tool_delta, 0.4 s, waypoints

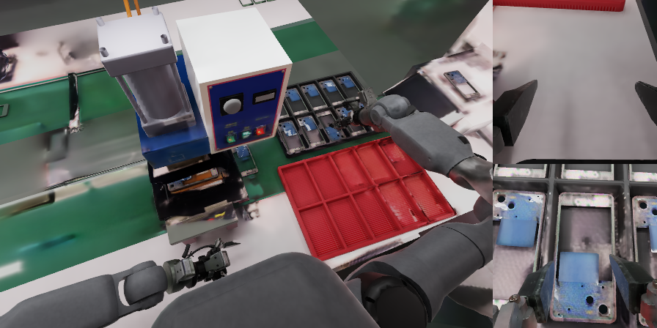R 381 818 637, -19 84 50, 90 -5 44, 53. L -8 798 96, 77 57 28, 34 -1 -94, 87. Camera 880, 0 88 47, 100 0 0

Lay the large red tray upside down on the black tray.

R472488478517484448472 L500500500500500500501
